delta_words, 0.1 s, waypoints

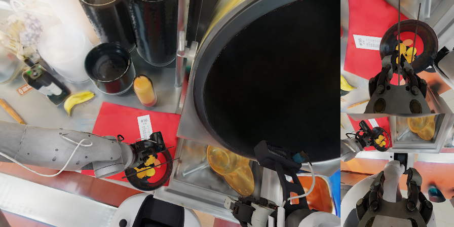R 146 428 -56, -18 97 14, 94 21 -28, 62. L -95 768 81, 32 94 12, 32 1 -95, 5. Camera 872, 0 95 32, 100 0 0

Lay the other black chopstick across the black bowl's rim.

R right 0 tipaway 0 L right 8 down 25 near 9 tipnear 1 close 5
